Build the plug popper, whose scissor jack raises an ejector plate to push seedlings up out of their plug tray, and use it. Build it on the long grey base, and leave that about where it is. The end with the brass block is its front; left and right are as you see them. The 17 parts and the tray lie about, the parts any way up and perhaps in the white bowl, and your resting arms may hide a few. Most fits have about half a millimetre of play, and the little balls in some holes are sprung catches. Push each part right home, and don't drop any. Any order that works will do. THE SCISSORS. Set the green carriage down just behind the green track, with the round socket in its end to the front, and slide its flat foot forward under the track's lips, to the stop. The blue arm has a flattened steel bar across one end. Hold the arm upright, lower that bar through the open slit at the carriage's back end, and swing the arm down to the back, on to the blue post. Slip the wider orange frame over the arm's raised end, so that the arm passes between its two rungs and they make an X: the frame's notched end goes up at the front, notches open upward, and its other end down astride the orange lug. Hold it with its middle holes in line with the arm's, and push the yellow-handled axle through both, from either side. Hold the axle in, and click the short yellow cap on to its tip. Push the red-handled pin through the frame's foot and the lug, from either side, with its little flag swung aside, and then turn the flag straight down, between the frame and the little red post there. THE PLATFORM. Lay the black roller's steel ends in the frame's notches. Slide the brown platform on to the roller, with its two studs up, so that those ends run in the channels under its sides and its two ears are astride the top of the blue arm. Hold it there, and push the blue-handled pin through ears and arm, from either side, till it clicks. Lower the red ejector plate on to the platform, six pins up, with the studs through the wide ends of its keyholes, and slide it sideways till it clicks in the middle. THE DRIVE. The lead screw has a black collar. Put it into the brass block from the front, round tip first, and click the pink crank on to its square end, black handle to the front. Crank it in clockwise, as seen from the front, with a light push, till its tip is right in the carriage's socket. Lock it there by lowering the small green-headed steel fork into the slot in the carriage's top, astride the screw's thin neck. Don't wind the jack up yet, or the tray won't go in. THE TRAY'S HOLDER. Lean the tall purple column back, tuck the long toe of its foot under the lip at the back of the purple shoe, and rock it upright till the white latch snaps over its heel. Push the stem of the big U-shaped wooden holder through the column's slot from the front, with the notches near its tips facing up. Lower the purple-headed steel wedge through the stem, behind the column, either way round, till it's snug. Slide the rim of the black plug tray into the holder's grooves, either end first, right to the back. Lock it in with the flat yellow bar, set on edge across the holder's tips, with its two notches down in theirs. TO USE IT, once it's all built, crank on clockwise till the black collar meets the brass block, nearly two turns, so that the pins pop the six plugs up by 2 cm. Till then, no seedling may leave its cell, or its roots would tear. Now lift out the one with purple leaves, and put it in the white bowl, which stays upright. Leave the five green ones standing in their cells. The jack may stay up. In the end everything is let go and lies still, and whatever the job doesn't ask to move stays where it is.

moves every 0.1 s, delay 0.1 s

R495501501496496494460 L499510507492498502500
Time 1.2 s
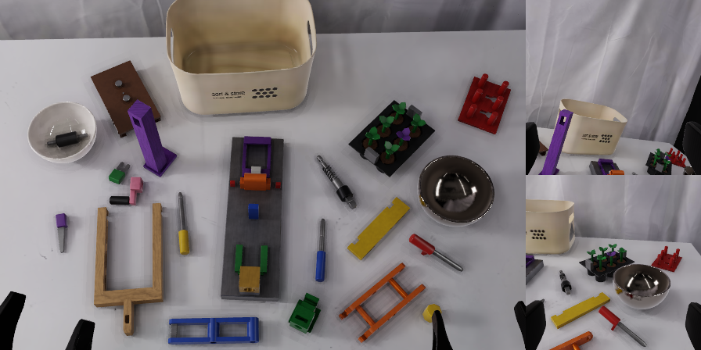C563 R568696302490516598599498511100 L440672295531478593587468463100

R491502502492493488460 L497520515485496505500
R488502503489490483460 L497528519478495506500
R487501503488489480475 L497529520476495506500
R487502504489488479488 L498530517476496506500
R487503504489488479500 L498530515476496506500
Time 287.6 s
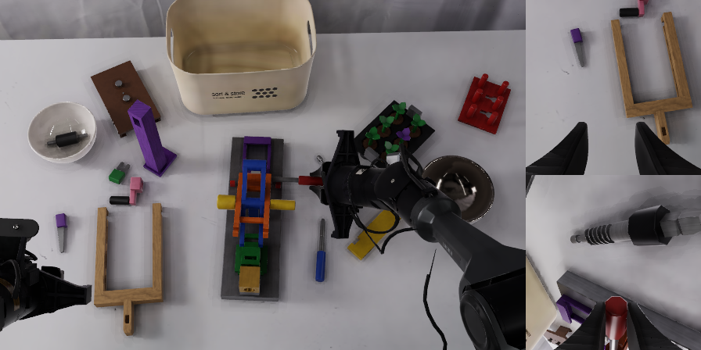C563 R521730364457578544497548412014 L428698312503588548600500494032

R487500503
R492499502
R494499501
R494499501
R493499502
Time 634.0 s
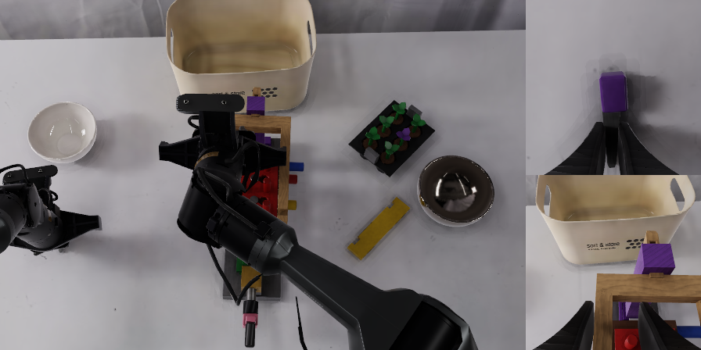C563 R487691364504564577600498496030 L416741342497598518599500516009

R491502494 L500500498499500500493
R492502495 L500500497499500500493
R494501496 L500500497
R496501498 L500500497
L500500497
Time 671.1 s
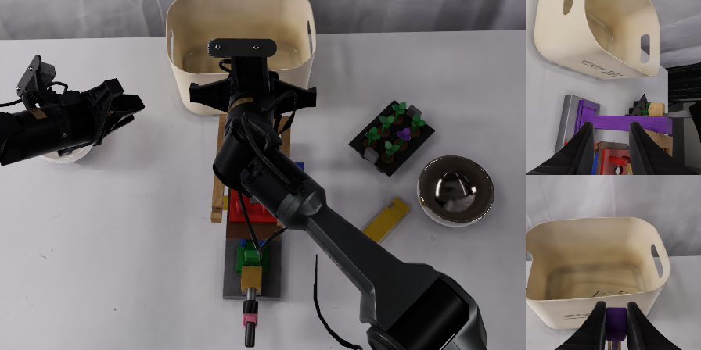C563 R497680384504551586600498496013 L453685370561553558560421510024

R501497501
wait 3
R500501500
R500502500
R500503500
R500504500
R499504500
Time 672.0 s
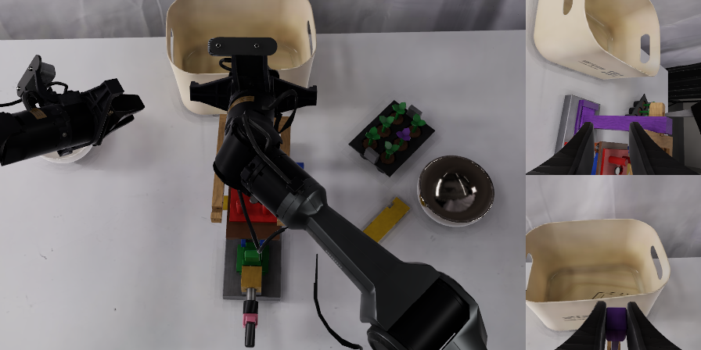C563 R497680384504551586600498496013 L453685370561553558560421510024

R499504500
R499502500
R498502500
hold
hold
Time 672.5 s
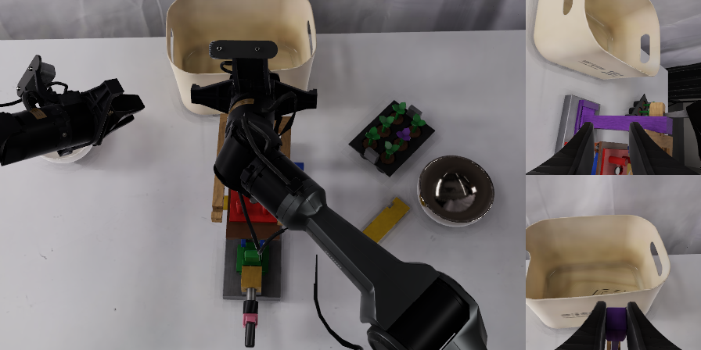C563 R497681384505551586600498496013 L453685370561553558560421510024

R498499500
hold
R498499500
R498498500
R498498500
R499498499
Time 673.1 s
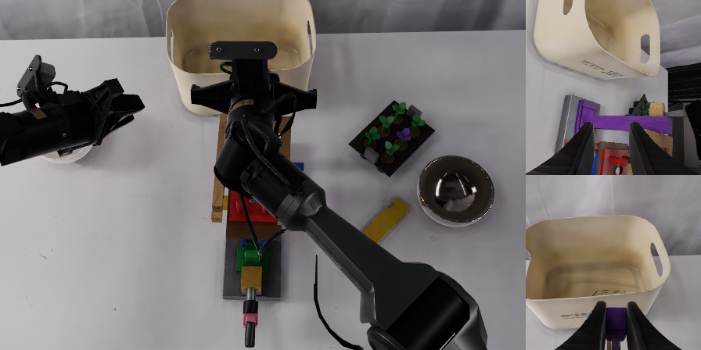C563 R497682384505551586600498496013 L453685370561553558560421510024

R499498499
R499498499
R499498499
R499498499
R499503499501499501504
R499508499
R498512499
R498511500500499500500
R499508500
R499507500
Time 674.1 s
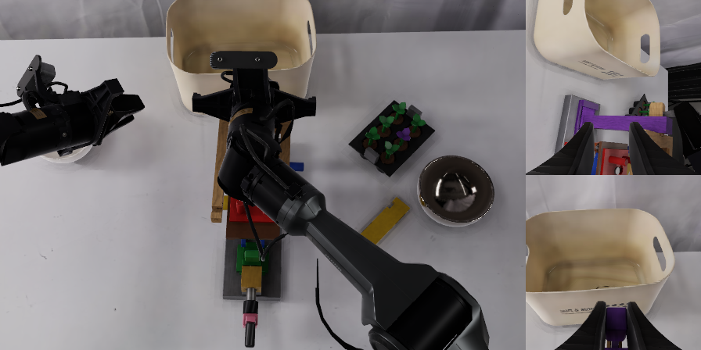C563 R497686384504551586600498497014 L453685370561553558560421510024

R499507500
R499507500499500501500
R499507500
R499506500
R499506500
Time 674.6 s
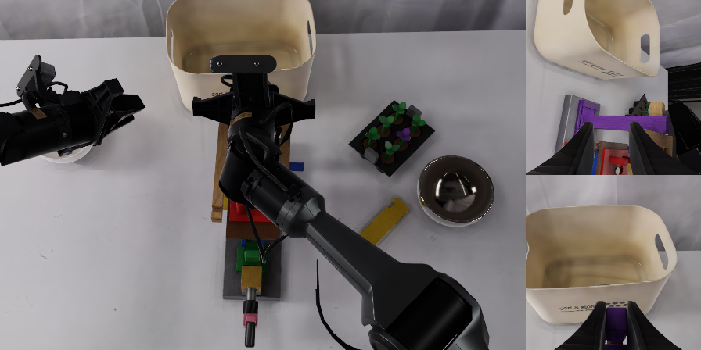C563 R497688384503550586600498498014 L453685370561553558560421510024

R500506500
R500506500
R500505500
R500505500
R500503500
R500501500501500500500
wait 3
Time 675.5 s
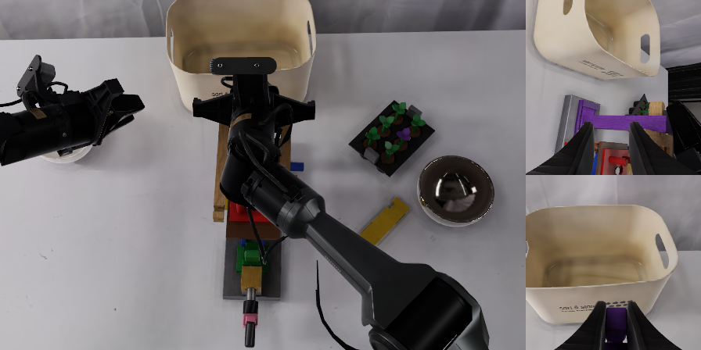C563 R497688384503550587600498498014 L453685370561553558560421510024

hold
hold
R499503499499500500490
R499506500498500500490
R499507500
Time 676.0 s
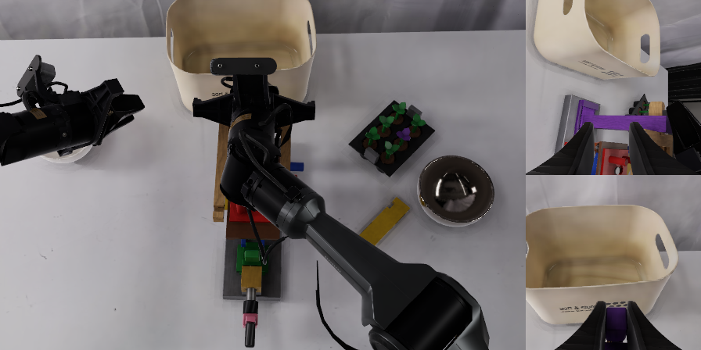C563 R497688384503550587600498498013 L453685370561553558560421510024

R499506500
R499506500
R499506500
R499506500
R499506500
R499505500
R499501500500500500490
R500497500501500499490
R500498500
